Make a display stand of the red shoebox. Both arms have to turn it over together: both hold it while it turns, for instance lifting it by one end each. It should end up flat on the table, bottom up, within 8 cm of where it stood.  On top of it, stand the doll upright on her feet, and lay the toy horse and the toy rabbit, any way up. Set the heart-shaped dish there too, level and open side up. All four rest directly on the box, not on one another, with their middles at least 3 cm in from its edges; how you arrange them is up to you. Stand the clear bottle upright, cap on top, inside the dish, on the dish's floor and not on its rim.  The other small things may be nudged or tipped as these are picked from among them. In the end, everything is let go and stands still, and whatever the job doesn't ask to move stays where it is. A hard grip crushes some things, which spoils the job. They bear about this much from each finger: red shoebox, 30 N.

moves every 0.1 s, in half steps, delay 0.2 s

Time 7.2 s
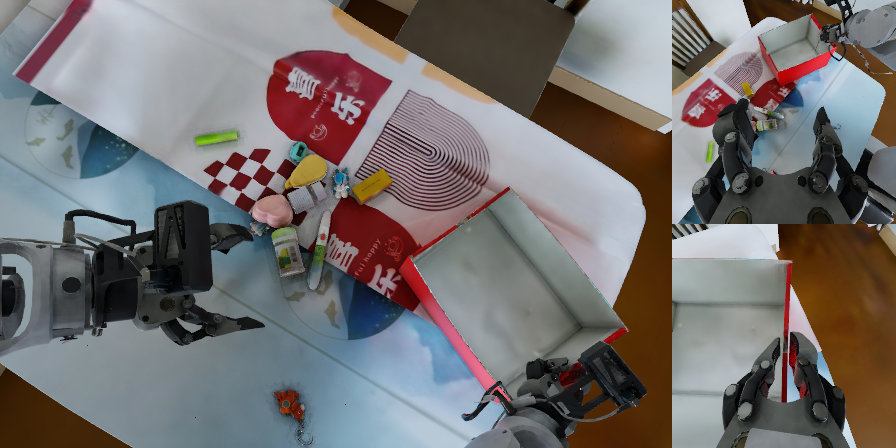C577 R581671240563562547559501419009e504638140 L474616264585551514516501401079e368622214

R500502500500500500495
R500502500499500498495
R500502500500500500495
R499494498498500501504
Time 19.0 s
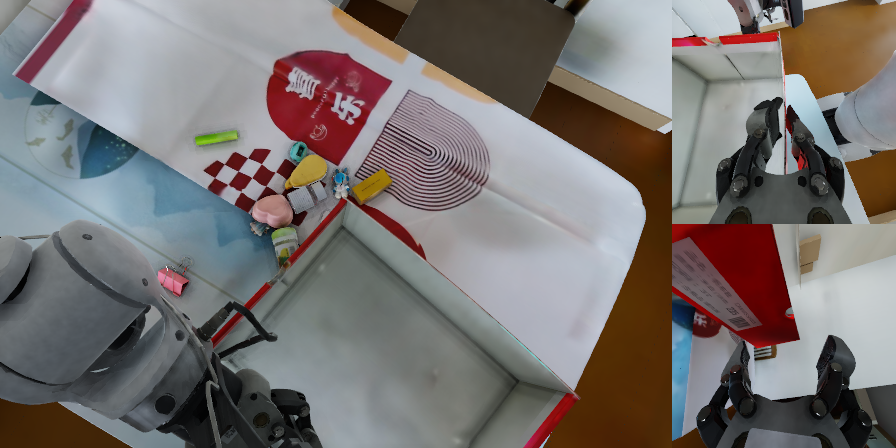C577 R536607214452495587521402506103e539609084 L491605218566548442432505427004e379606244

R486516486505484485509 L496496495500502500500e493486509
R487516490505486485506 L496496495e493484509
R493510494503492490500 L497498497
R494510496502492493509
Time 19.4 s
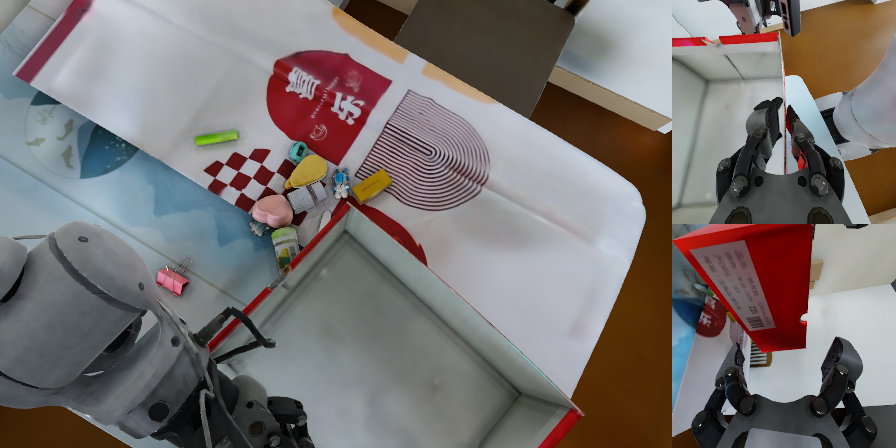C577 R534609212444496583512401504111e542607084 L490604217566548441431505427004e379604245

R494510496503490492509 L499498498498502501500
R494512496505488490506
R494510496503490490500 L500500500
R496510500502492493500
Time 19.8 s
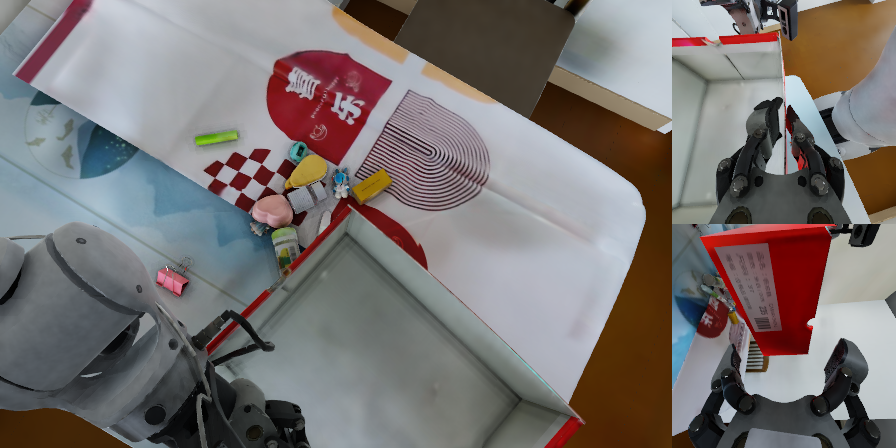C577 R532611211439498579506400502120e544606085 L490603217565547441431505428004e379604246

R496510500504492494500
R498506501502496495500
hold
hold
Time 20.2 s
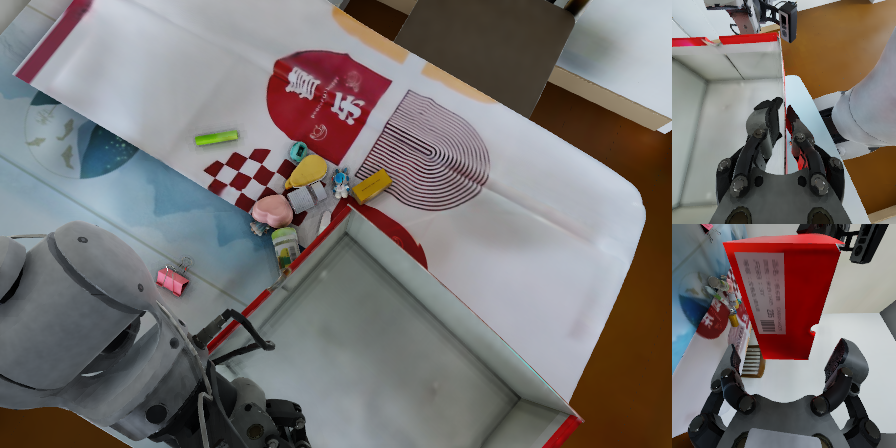C577 R531613210434500575500400500120e547606087 L490604217565548441431505428004e379603246

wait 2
R495498509
R491496516500498500500
R481494529
R477494539499496498500
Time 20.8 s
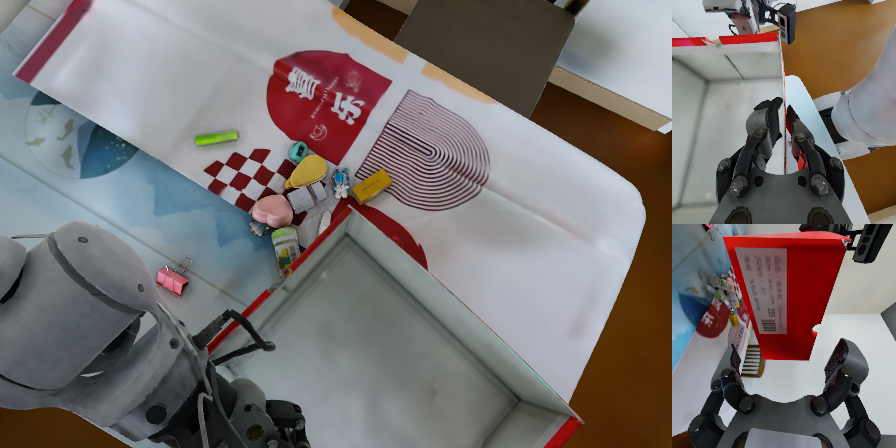C577 R531613211434500575500400500120e548606088 L490603217565548440430505428004e379603246

R469496540
R466496539
R471498529
R478496520
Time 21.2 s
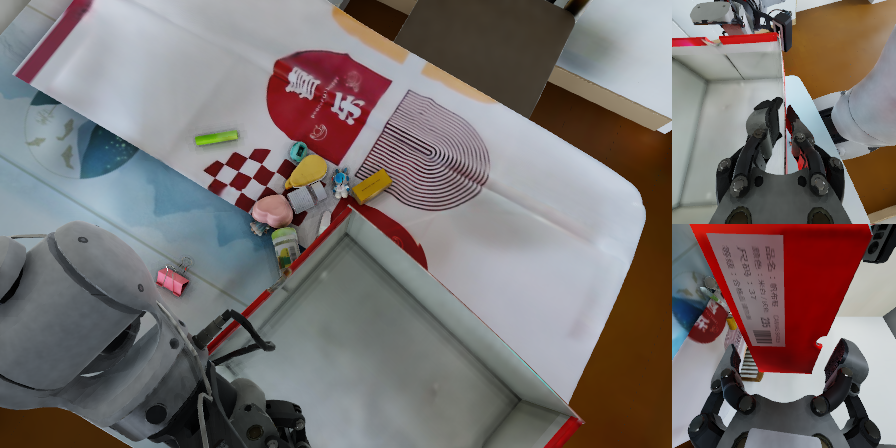C577 R526613219433501574499400501120e551607093 L490603217565548440430505428004e379603246

R488498509501500502494
R494498502501500502494
R498500501500500500489
R498500501500500500494
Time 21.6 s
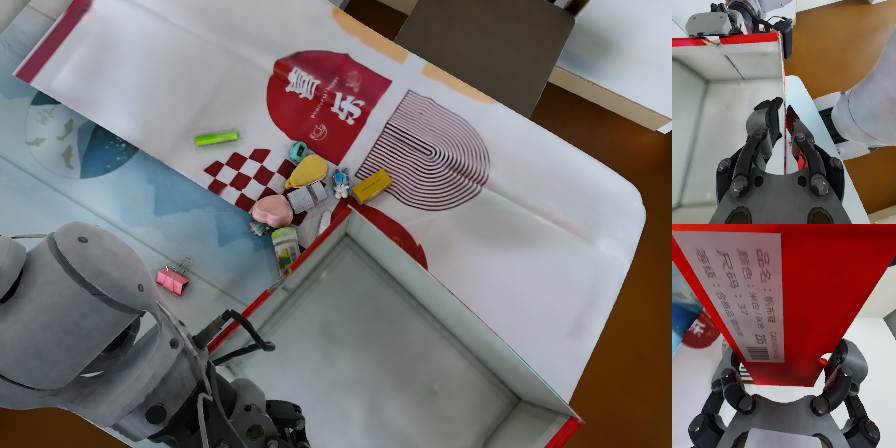C577 R523613222433501574499400501119e552609096 L490603217565547440430505428004e379603246

R498500501500500500494
R491494499496498506494 L493490498498498505500
R484490498491496510504 L488480496493496509500
R476484499486494514500 L483466496486494514500
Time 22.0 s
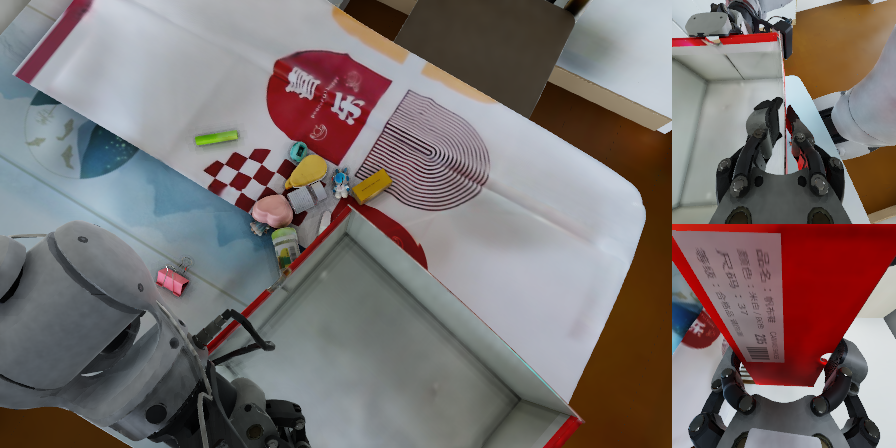C577 R522613222433501574500400501119e552609096 L489603217565548440431504428004e378603246

R469480497481492518500 L479456495482492520500
R466474496478490521500 L477448496478492521500
R464474497475488523500 L478446498475492523500
R467474498473490524500 L482446503473492524500e489450521
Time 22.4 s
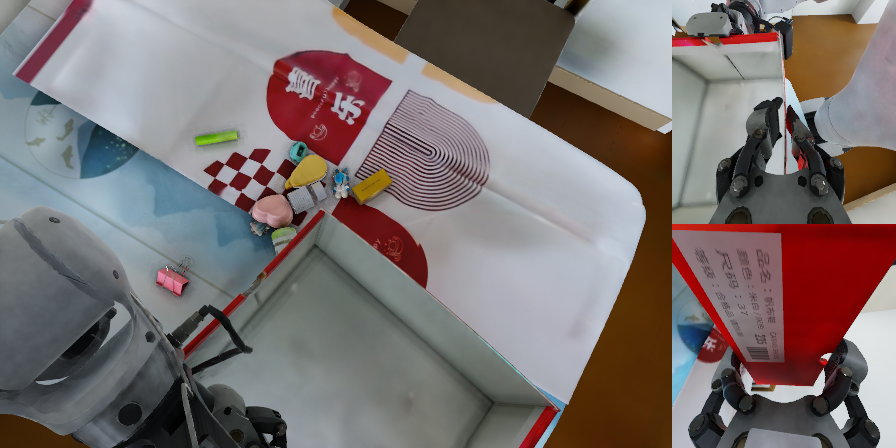C577 R516609221428502570514402517119e554609098 L485594215561548437436483425004e377595250

R470474499472490522500 L483448507472490522500e488450520
R470474499471490520500 L487452510474490521500
R472474500471490520500 L487454511472492522500
R474476500471492520500 L489456515471492520500
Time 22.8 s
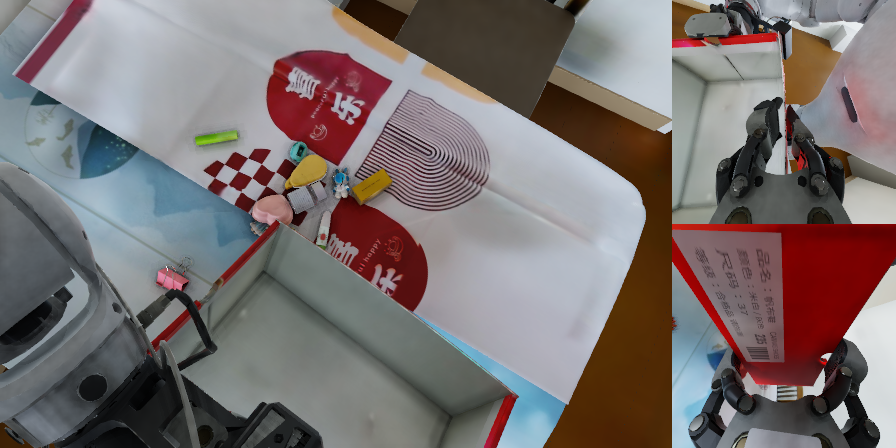C577 R509605220423504564527411537119e556609101 L482584216559544432445459427004e375588253

R477476501471492520500 L492460518471492518500e492472507
R479476502471492518500e528480523 L493462520469492519500e494474507
R480476504471492518500e537468524 L496464523469492519500
R484482502467492515500 L496470523469494519500
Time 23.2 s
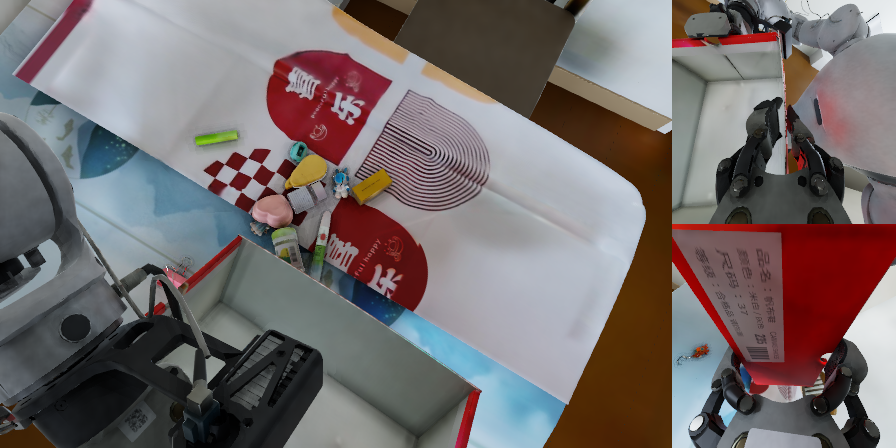C577 R504600219419505558536427558119e557610105 L480575219557536426458435436004e375584255

R484482502467492515500 L497474525468494517500
R486482503469494514500e537458522 L500476526467494515500
R488482503469494514500e542446520 L502478527467494515500e499490503
R493486503467494513500 L504484531467496515500e501492502
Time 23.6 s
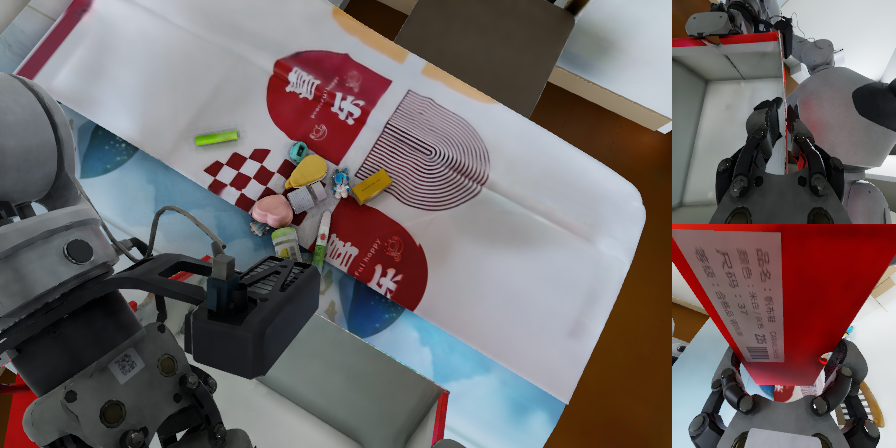C577 R499595219414507551542451577119e564604111 L479567225557523421472415455004e374582255

R491486506467494513500 L504488531468496517500
R493486505467494513500 L504492531465496516500
R493486505467496513500e522466523 L504494533465496514500
R496490506467496513500e520468522 L504498533465496514500
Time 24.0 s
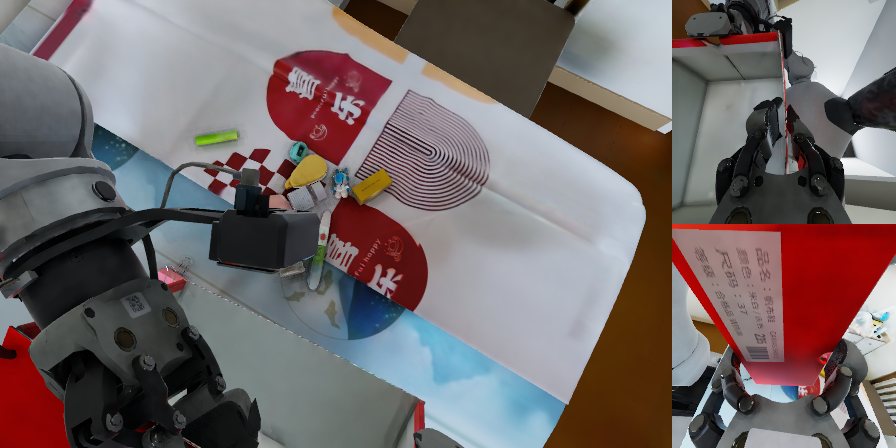C577 R497591220411510545542478588119e570597116 L480564232558510419484404477004e375582255

R498490507468496511500 L507500534467496513500
R499490509466498511500 L507506534465498514500
R499492509466498511500 L507508534464498512500
R499496509466498511500 L507512534464498512500
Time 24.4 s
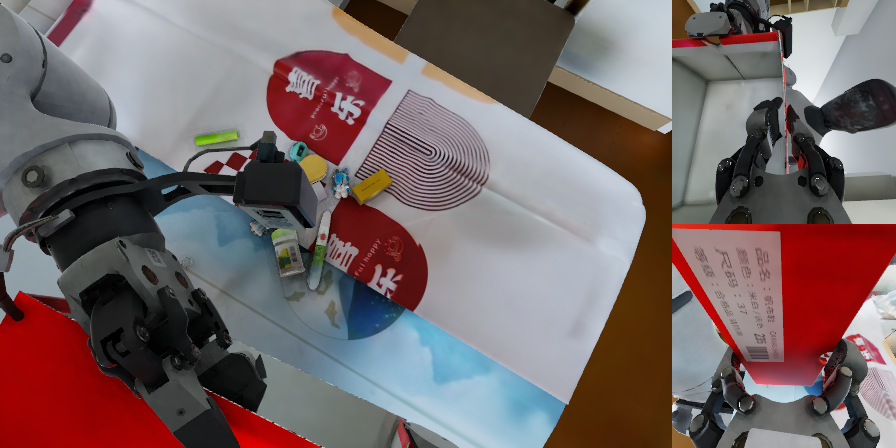C577 R496589220409512540541502591119e573592120 L480563238560497420494400499004e375584255

R500496511467498513500 L509516533465498514500
R502498510466498511500 L509520533465498514500
R503498512466498511500 L509522533464498512500
R504500511466498511500 L511526532464498512500
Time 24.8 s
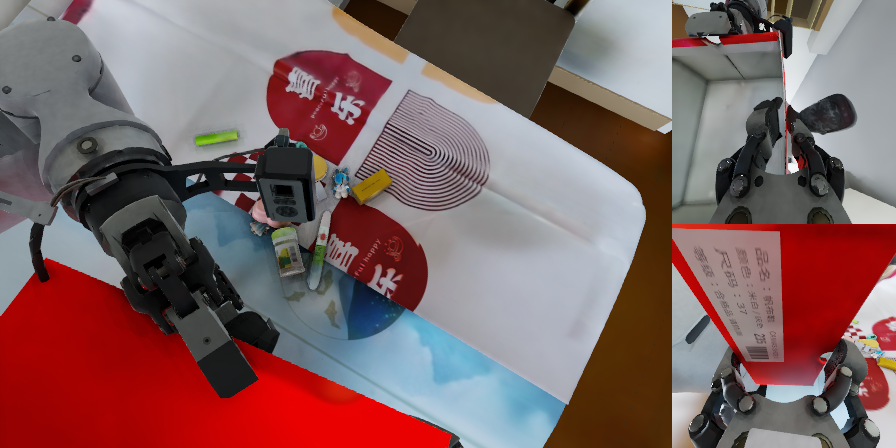C577 R495587221407513535537529588119e574590125 L482566245562483424503403525004e376588254

R504502511466500511500 L510528530464498512500
R505504513466500511500e495512521 L510532530464498512500
R505506513467500513500e496514523 L512536530464500512500
R506508515465500514500 L511540528464500512500
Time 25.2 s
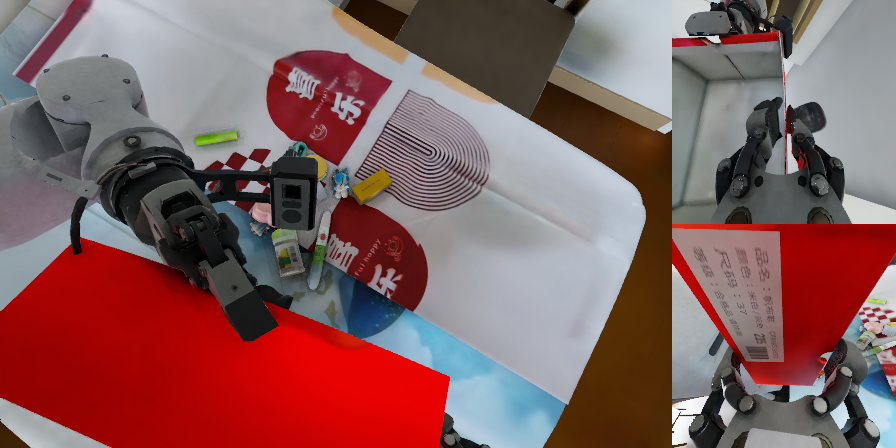C577 R496587223406513531533554578119e575590129 L484571252566469431511414549004e377592252

R506508515465500514500 L510542526464498512500
R506510515465500514500 L510544524464498512500
R508512514465500514500 L511546522465500514500
R508514516465500514500 L510550520465500514500
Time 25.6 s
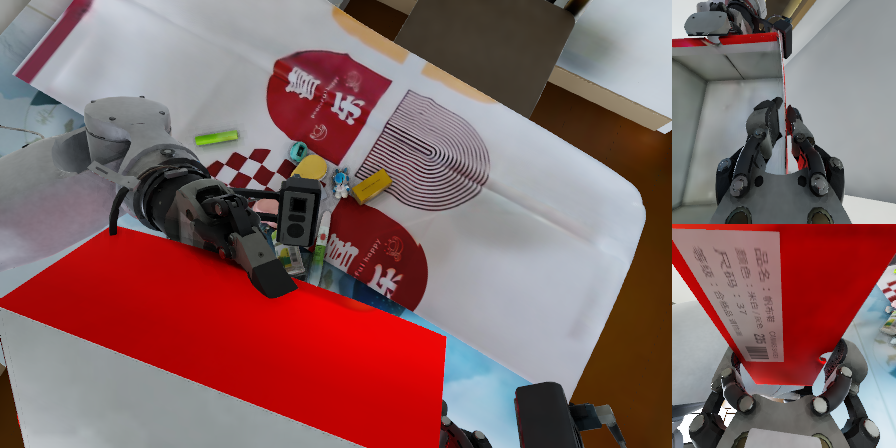C577 R497588226404511527525577558119e574592134 L486580258570458443519434572004e378598250

R508516516465500514500 L507552519465500514500e504536477
R507520517465500514500 L507556517465500514500e502538473
R507522519465500514500 L507554517464498512500
R509522518467498513500 L505554513467498513500
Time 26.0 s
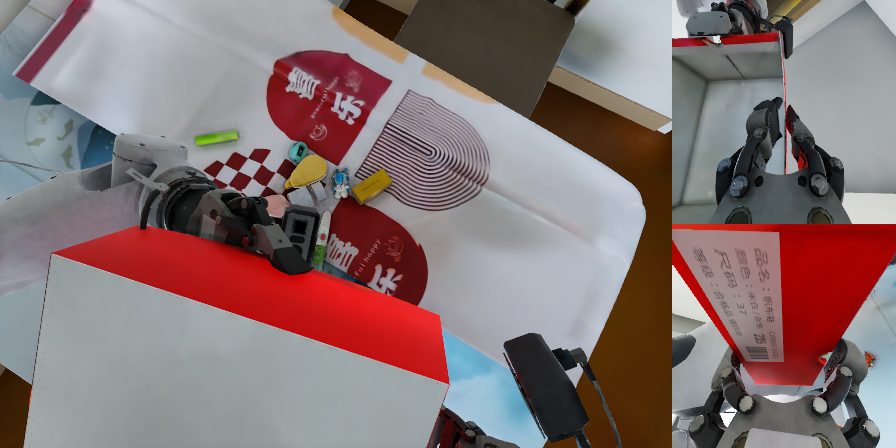C577 R498590229403508524517591539119e573593137 L488589262574453453524454585004e378602247

R508520514470498512500 L504550509470498512500
R504516511480500508500 L502536506478498509500
R504516509483500507500e493514509 L501530504483500507500
R504512509484500508500 L501526502485500506500
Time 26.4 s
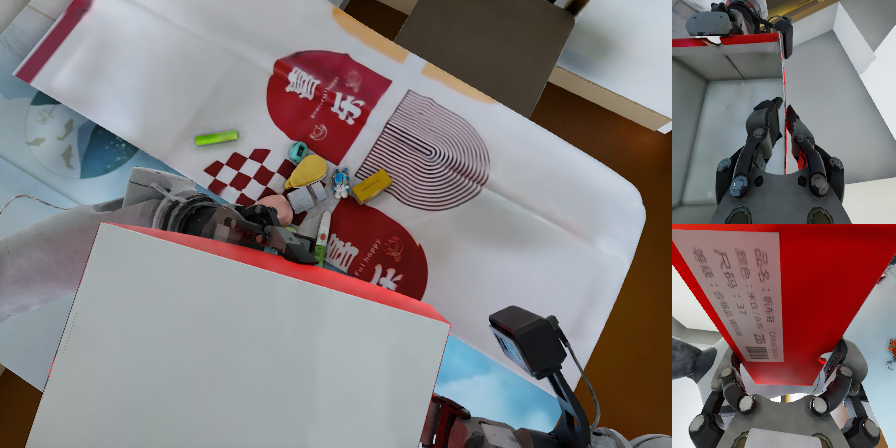C577 R500594232402504521508598518119e572595141 L489599265580450465526476594004e378607243

R504512509486500508500 L501524502487500505500
R503510507490500506500 L500518500489500504500
R502508506491500504500 L502514499491500504500
R502508506491500504500 L501514497493500503500
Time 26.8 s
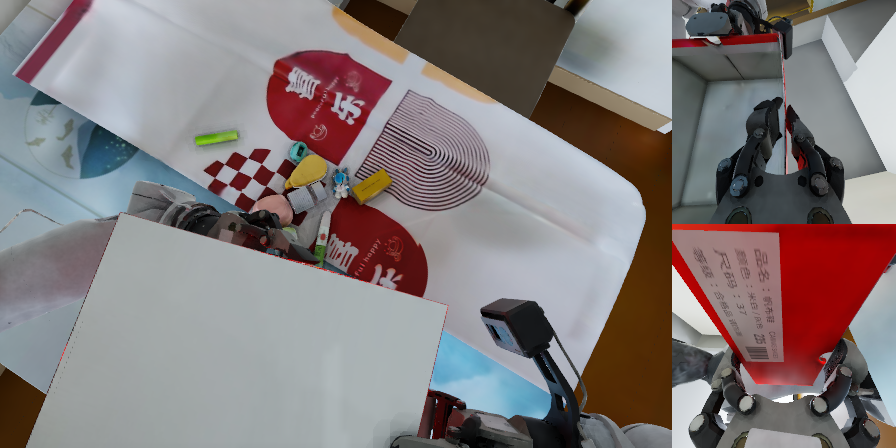C577 R500596234402502521504600508119e571597143 L489604266582451470526487596004e377608241

R502508506493500503500 L499514498493500503500
R502508506491500504500 L500514500493500503500e498494505
R501508504493500503500 L501512497493500503500e498492507
R501504504 L501506497
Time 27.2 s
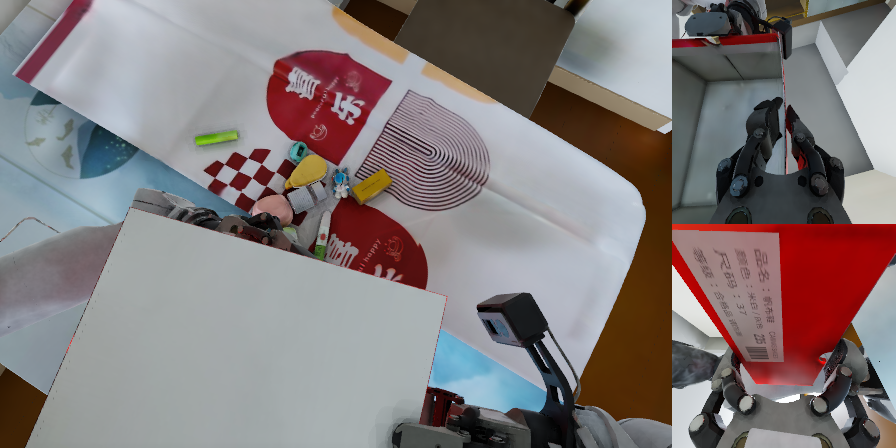C577 R501598235402501520501600502119e570598144 L489607266583451474526493596004e376609240

L500502496
hold
hold
hold
